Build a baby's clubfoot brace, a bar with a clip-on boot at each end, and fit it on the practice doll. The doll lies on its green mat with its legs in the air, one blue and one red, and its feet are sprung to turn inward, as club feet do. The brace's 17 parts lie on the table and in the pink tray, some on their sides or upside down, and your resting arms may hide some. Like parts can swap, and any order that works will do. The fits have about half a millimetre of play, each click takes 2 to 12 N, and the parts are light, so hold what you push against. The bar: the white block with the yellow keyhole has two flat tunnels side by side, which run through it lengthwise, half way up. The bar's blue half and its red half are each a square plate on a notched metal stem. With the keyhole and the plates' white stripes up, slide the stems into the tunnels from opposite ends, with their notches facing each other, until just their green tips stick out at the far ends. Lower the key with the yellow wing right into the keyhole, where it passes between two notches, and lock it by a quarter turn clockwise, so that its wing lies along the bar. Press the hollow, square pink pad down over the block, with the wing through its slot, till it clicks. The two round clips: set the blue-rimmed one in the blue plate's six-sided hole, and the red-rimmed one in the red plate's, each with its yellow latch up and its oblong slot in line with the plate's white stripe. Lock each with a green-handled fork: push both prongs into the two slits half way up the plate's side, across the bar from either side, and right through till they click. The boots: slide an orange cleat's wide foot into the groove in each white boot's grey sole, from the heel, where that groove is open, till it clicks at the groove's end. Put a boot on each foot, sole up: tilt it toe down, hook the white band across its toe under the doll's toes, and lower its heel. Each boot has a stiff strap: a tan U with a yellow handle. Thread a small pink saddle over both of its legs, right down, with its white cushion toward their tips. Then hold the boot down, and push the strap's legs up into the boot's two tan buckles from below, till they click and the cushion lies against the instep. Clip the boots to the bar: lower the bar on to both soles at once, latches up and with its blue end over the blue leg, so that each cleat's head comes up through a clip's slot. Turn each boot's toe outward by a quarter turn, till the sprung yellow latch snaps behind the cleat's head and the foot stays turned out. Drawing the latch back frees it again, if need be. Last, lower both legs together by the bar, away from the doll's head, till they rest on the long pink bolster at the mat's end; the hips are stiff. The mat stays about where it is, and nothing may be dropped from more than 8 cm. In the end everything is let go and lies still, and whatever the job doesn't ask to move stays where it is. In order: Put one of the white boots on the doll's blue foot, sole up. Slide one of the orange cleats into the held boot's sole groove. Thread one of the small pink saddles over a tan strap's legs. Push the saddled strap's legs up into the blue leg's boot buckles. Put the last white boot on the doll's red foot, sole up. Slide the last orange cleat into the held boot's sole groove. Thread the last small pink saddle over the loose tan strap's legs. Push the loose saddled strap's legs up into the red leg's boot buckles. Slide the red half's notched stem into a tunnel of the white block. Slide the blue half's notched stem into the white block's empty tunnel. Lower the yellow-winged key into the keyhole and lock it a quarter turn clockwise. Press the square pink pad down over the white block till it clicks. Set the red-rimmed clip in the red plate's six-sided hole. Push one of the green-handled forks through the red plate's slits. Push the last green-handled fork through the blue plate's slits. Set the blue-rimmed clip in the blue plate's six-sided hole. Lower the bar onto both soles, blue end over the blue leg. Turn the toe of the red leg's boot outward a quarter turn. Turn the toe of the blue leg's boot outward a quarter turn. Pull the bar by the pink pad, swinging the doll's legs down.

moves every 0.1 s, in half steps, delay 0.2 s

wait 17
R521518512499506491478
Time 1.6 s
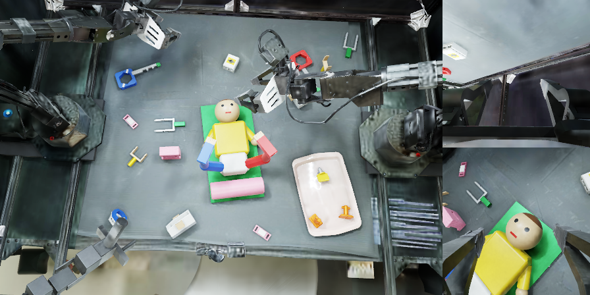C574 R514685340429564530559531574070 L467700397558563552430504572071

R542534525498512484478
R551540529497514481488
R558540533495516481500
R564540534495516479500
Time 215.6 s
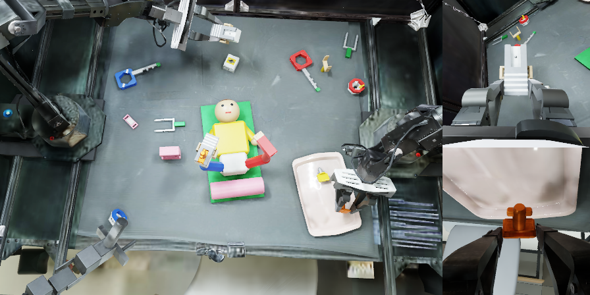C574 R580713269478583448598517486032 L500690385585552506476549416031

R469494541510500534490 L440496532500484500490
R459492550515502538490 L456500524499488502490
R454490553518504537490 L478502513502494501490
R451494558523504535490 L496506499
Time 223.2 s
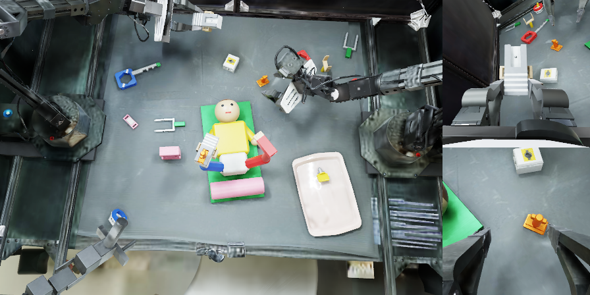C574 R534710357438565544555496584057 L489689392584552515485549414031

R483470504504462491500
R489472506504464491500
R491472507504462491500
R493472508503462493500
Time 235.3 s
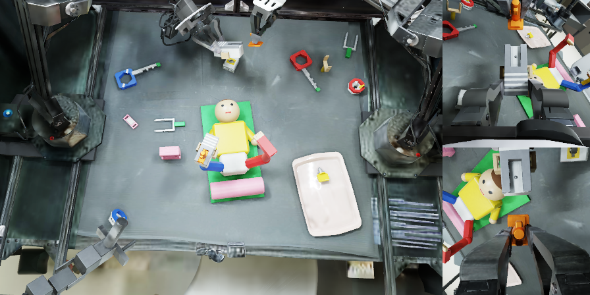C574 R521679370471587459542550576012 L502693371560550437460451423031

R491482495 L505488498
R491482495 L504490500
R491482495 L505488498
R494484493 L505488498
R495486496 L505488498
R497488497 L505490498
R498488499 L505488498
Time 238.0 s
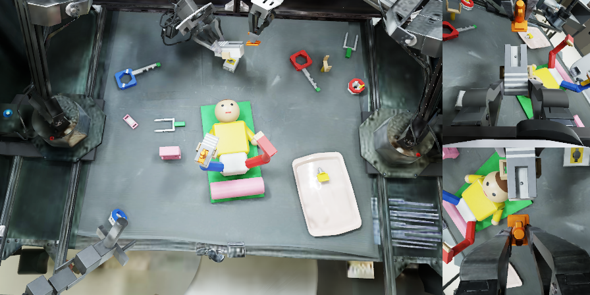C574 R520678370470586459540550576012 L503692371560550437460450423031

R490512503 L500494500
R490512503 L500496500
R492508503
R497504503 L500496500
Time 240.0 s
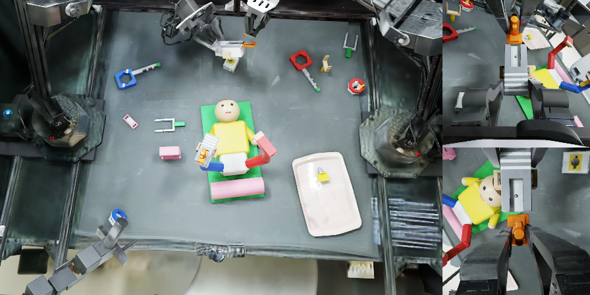C574 R518680371470586459538550578012 L503691370560550437460450423031

hold
R499496497
R499498497
hold
hold
R496500499
R494500500
R494500500
R494500500
R496500500
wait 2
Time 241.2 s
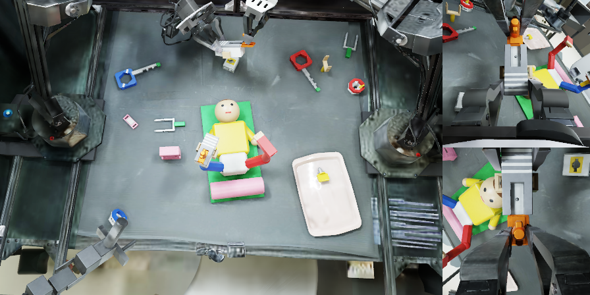C574 R517681371470586459537550578012 L503691370560550437460450423031

hold
R494500500
R489504500
R486506503
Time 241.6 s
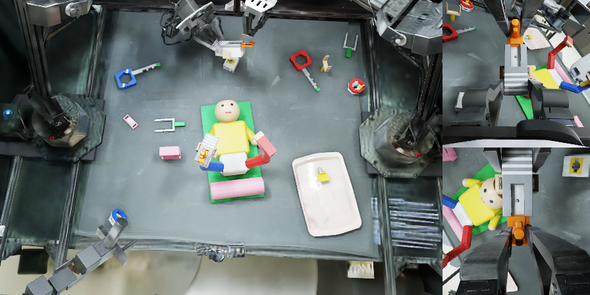C574 R516681371470586459537550578012 L503691370560550437460450423031

R482508502
R487506499
R493504497 L503498497
R494502498 L503498497
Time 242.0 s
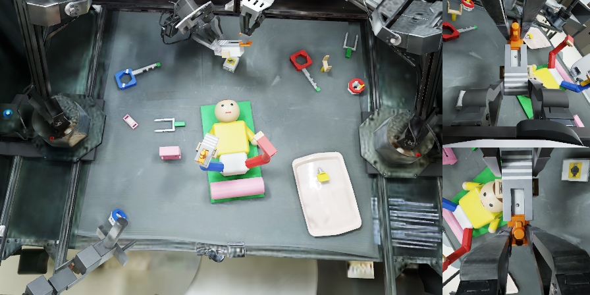C574 R515681372470586459538550578012 L503691371560550437460451423031

R495502496 L501500496
R497500497
R497502497 L501498496
R497502497
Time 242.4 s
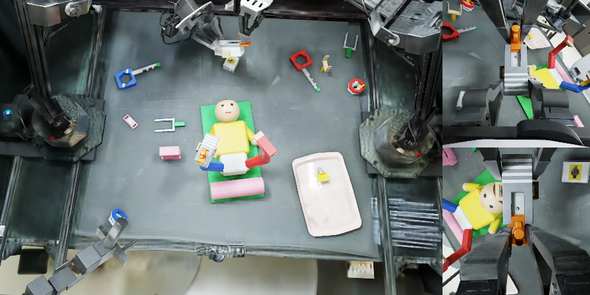C574 R514682372470586459538550578012 L503691371560550437460451423031

hold
R497500497
R497504497
hold
R497502497
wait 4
R491504501 L503500499
R484508502 L505498498
R481508505 L507496498
R480506501 L504498500
R481506503 L505496498
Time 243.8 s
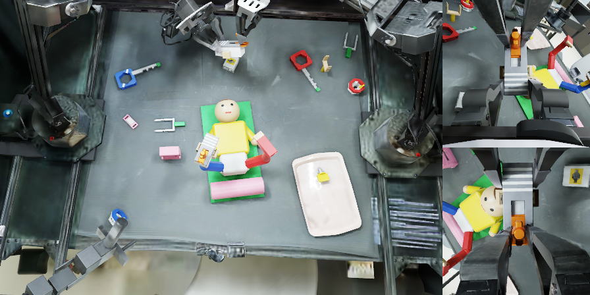C574 R512682372470586458538551578012 L503691371560550437460451423031

R480506501 L508496495
R477506499 L510494491
R475508497500498500490 L513492490
R476504495 L516490487
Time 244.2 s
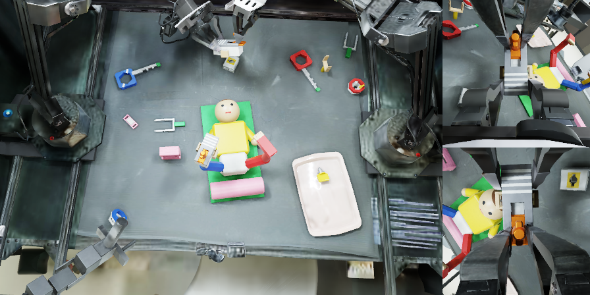C574 R511683374471586458539550577012 L502692372559551438461451422031

R481504493 L517490483
R483504489 L521490480
R484504487 L521490480
R483504489 L521488480
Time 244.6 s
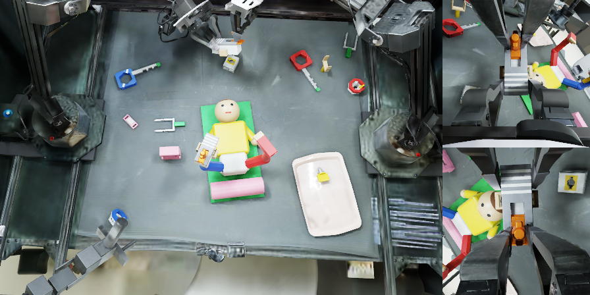C574 R510684375472586458539550577012 L501692373559552438462451422031

R484504487 L521488480
R484504487 L521490480
R484504487 L521490480
R484504487 L521490480
R484504487 L521490480
R484504487 L521490480
R484504487 L521490480
R484504487 L519490479
R484504487 L521488480
R484504487 L520490482
R484504487 L521488480
R484502487 L521488480
R484504487 L521490480
R480506490 L521488480
R473508492500498504490 L521488480
R472508494 L521490478
R471508493502498505490 L523488479
R469510492502498505490 L525488475496502494490
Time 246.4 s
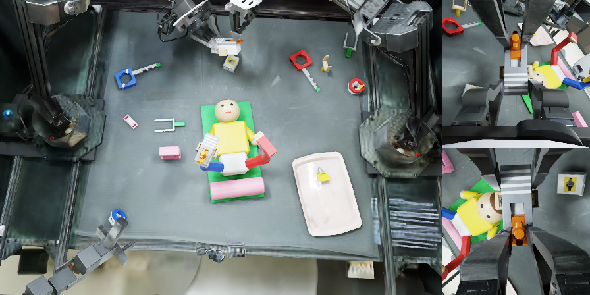C574 R509684375472586458539550577012 L500693374559552439462451422031

R469510492502498507490 L527484474496502494490
R472508489502498507490 L530484473496502494490
R474506485500498504490 L531482469496504494490
R475506486 L531482469496504494490
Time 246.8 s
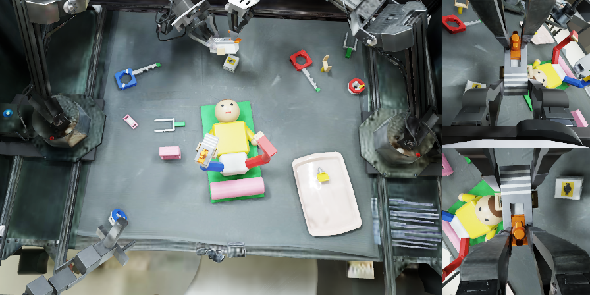C574 R508685377472587459538550578012 L499693374559553439463451421031

R475504486 L531482469497504492490
R476504484500498504490 L531482469497504492490
R476506484 L533480470497504492490
R476504484502498507490 L534482468497504492490
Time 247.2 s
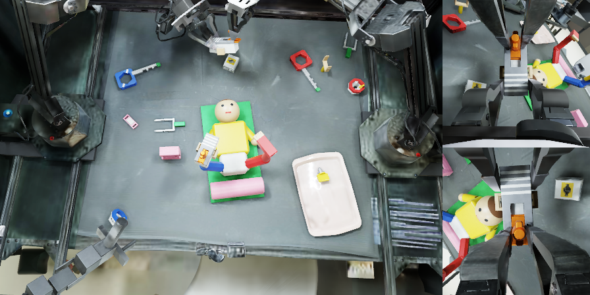C574 R508685377472587459538550578012 L499694375559553439463450421031

R476504484500498504490 L531482469497504492490
R476506484 L533480470497504492490
R476506484 L532480467495504492490
R478504485 L534480468497504492490
R476504484500498504490 L534480468497504492490
R476504484502498507490 L534480468497504492490
R500500500500500500490 L500500500500500500490
L500500500
L503496497
L504498500
L503498499
L503500499
L500500500
hold
hold
hold
hold
hold
hold
hold
R502500501
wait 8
R500498500500500500514
R502498501500500500509
R502498501500500500506
L496502505
R506498502 L494502504
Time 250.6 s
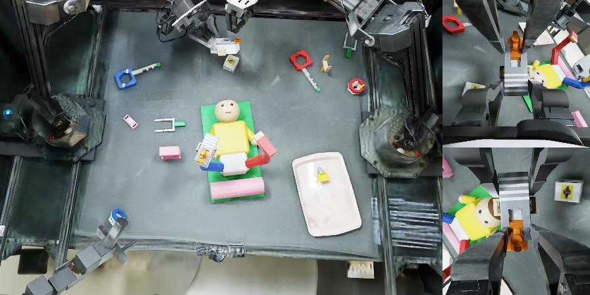C574 R507685377471586459538550578021 L500693374559552439463450422031

R506498500 L496502505
R502494505498494499500 L496502505
R499492508497490503500 L496504505
R499494508499492502500 L496504505
R503496510 L495504507
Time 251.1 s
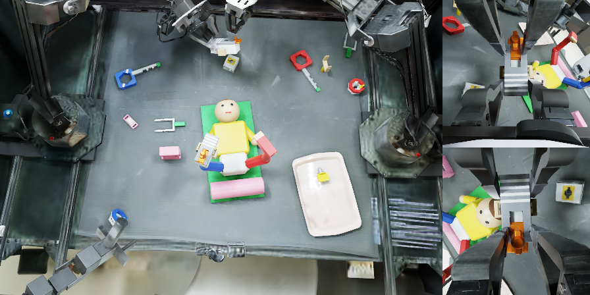C574 R507685377472586458537550578021 L500693374559552439463450422031

R505498508 L495504507
R505500510 L496504505
R506498511 L497506503
R505498508 L497504503
R505500508 L497504503
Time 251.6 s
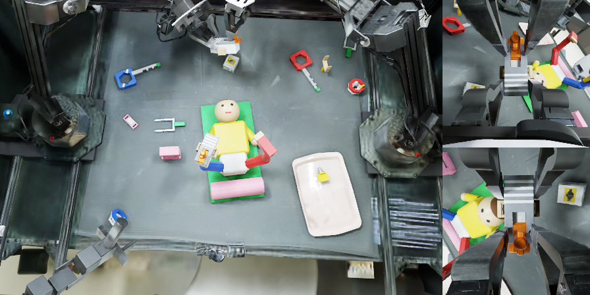C574 R506684377472586457535551579021 L500693374559552439463450421031

R505498508 L497504503
R505498508 L497504503
R505498508 L497504503
R505498510 L497504503
R505498508 L497504503
R505500508 L497504503
R505498508 L497504503
R510496508 L497504503
R512494509 L497504503
R512496509 L497504503
R512494509 L497504503
R510494508 L497504503
R512494509 L497504503
R510494508 L497502503
R512494509 L497504501
R510494508
R510494508
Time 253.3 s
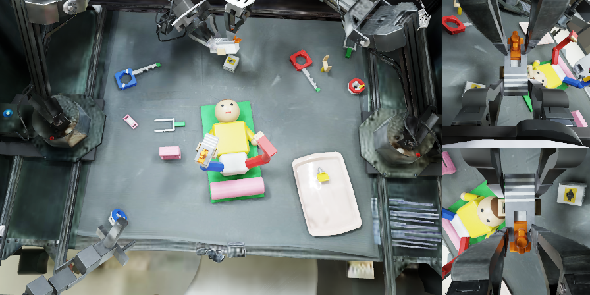C574 R506684376472586457534551579021 L499693374559553439463451421031

R510494508
R510494508
R510494508
R510496508
R510494508
R510494508
R510494508
R510494508
R508494507
R508494507
R507494509
R508494507
R506494507
R506494507
R508494507
R509490510
R509488514
R508488512
R508490514
R506494513
R506494513
R506494513
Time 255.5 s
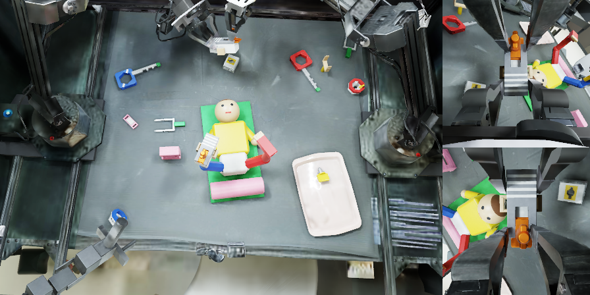C574 R507684376473586456534551579021 L499693374559553439463451421031

R506494513
R506494513
R507494516
R506496513
R506498511
R505496510
R505496510
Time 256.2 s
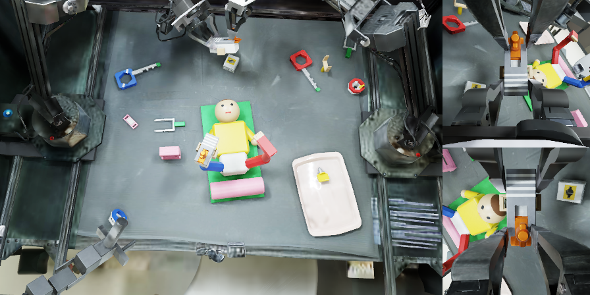C574 R507683377473586457534551579021 L499693374559553439463451421031

R505498510
R505498510
R505496510
R503498508
R502500505
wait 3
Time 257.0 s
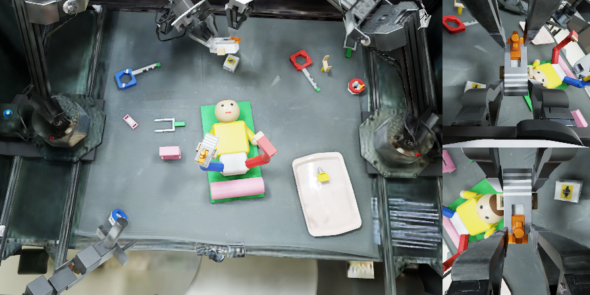C574 R508683378472586457534551579021 L499693374559553439463451421031

R498504499501500498479
R496506500500500500479
R496506499500500500488
R496504499498500499489
R496506499498500499489
